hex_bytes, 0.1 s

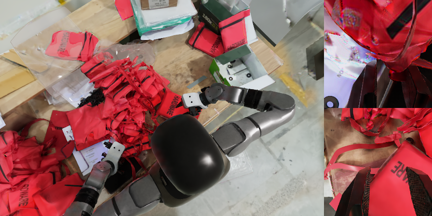R 54 763 207, -75 62 -22, -28 0 96, 34. L -181 856 44, 20 92 35, 89 -2 -45, 20. Camera 876, -2 96 28, 100 2 0

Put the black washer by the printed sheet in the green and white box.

80080080080080080096680B804808800800800C1A
